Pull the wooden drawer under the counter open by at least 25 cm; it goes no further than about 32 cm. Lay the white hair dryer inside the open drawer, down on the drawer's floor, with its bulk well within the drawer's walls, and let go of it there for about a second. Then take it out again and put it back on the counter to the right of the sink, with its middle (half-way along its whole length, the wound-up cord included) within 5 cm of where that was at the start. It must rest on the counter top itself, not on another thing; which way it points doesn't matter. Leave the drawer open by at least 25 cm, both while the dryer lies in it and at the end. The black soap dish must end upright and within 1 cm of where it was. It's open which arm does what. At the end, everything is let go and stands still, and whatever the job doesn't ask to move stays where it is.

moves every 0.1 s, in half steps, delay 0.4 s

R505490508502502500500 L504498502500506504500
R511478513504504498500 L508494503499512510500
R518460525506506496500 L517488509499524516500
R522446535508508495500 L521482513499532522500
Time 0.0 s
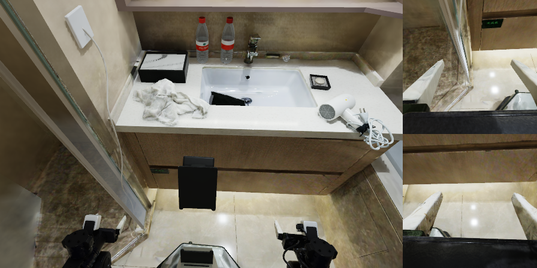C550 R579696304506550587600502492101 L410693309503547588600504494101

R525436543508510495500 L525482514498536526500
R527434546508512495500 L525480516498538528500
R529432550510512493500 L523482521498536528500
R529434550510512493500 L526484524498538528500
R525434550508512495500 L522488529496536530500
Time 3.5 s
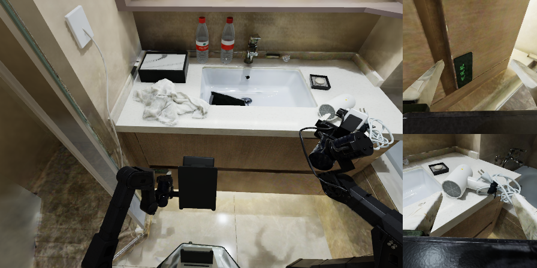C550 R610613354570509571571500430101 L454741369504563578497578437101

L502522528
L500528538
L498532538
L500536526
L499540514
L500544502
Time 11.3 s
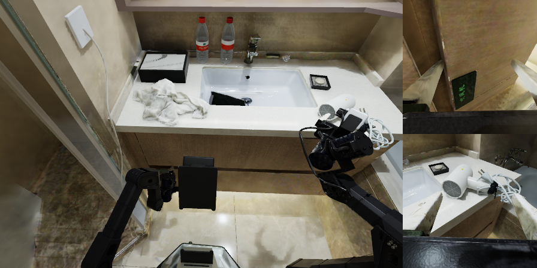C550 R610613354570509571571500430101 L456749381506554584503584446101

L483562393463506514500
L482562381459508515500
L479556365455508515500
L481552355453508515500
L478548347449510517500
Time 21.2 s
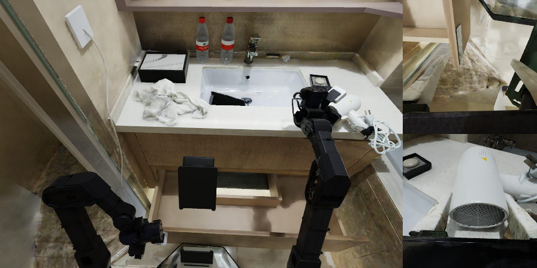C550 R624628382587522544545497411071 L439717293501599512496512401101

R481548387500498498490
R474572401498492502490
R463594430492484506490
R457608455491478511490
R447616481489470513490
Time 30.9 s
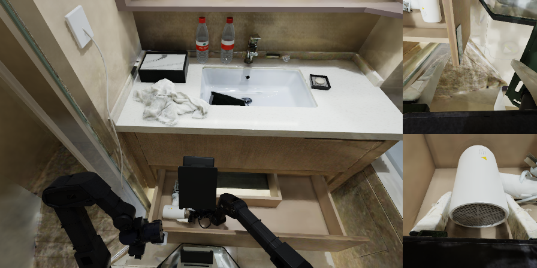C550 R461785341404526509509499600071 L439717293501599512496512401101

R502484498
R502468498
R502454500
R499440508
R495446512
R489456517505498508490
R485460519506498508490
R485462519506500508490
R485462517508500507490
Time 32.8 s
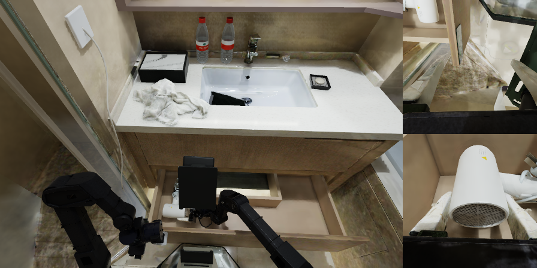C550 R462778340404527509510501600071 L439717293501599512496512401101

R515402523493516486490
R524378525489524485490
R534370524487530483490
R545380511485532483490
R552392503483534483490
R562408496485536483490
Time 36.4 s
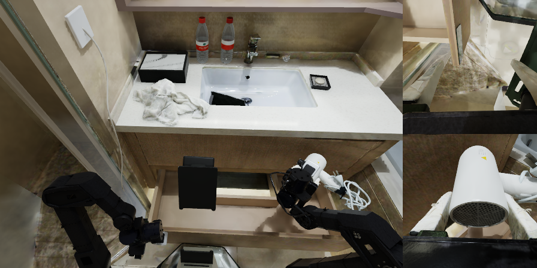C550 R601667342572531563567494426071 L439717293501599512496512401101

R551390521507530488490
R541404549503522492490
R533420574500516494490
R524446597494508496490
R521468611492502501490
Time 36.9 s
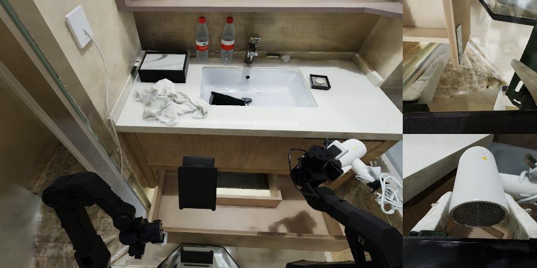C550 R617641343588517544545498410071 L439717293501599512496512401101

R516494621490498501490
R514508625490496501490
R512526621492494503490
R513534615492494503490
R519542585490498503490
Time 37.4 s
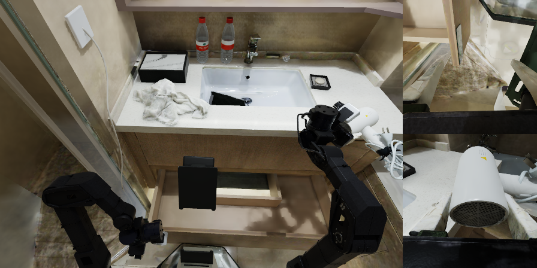C550 R621622363589516543543502410071 L439717293501599512496512401101

R526546560492502503490
R528546530492508501490
R525540514496510498490
R520532501496508498490
R518524495498508498490
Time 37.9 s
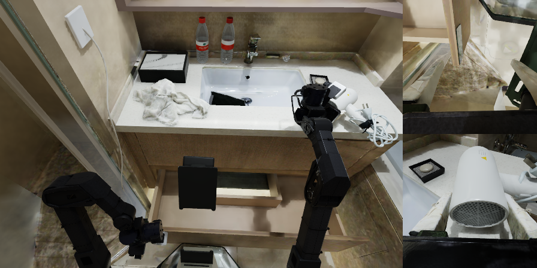C550 R621625389582522553554502416071 L439717293501599512496512401101

R515512489500508498490
R513512491498508498490
R513514491496508498490
R514514493494508498490
R514514493494508498490
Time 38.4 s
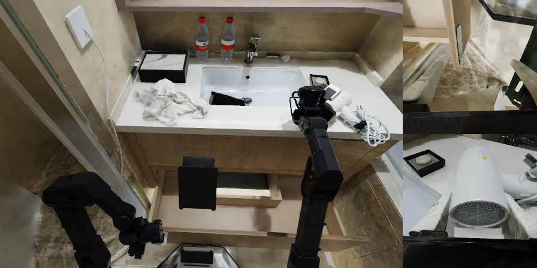C550 R623632394582523553554501416071 L439717293501599512496512401101

R514514493496508498490
R512512495496506498490
R506512498
R504510500
R502508500
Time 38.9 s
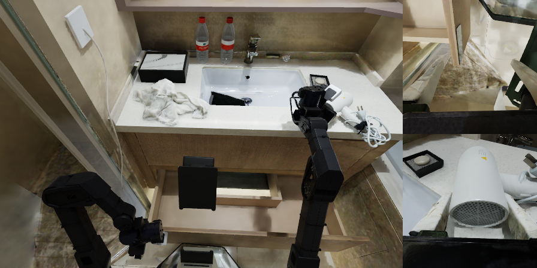C550 R624632393583523551552501415071 L439717293501599512496512401101

R502506500
R500504500
R500504500
R500504502
hold
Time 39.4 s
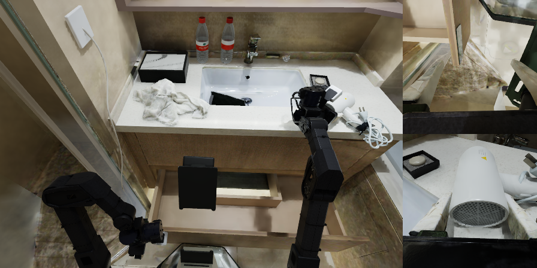C550 R625632392584523549551500414071 L439717293501599512496512401101

R500504502
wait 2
R500502500500500500526
R500502500500500500526
R500500500500500500521
hold
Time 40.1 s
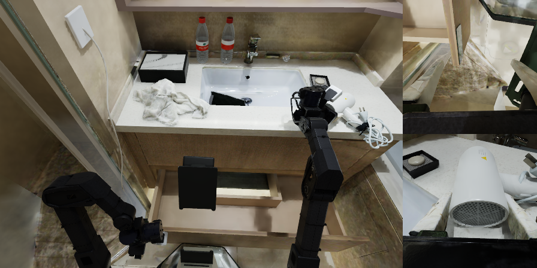C550 R625632392584523549550500414071 L439717293501599512496512401101

hold
hold
hold
hold
hold
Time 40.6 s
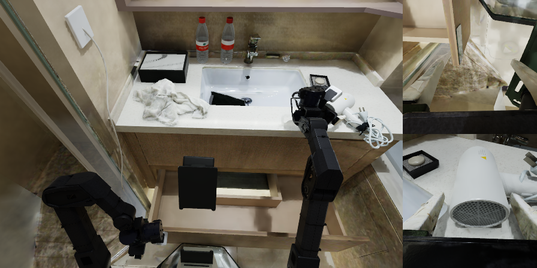C550 R625632392584523549550501414095 L439717293501599512496512401101

R486498493
R473496484
R452490473
R442478464
R435466460
R435458460
R448460469
R462466476
R481482487
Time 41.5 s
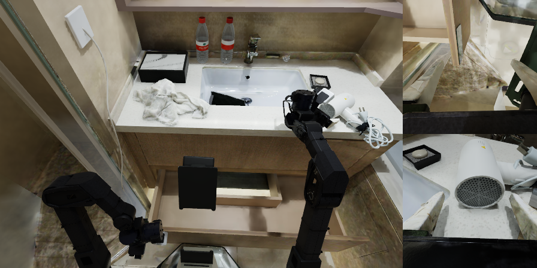C550 R616632387585523547549499413095 L439717293501599512496512401101

R492492495
hold
hold
hold
hold
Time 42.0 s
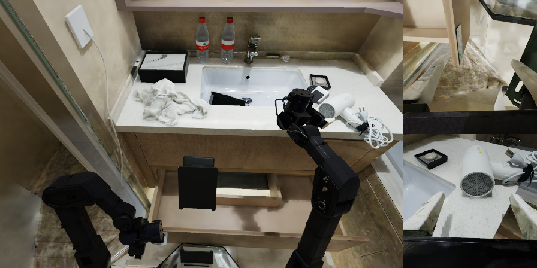C550 R607626382584523549550500413095 L439717293501599512496512401101

hold
hold
hold
hold
hold
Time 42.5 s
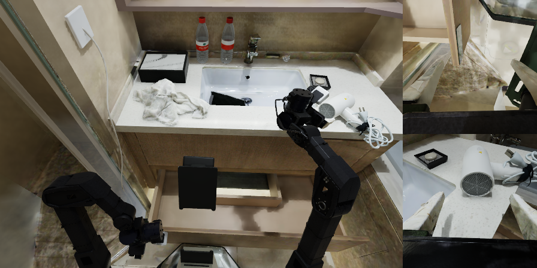C550 R607625382584523549550500413095 L439717293501599512496512401101

hold
hold
hold
hold
hold
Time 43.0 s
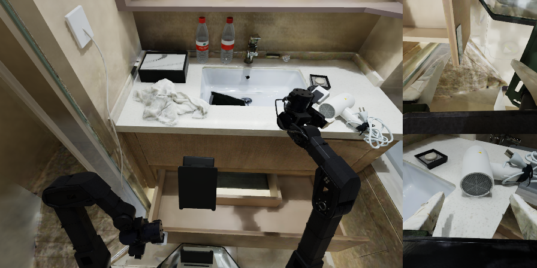C550 R607625382584523549550500413095 L439717293501599512496512401101

done
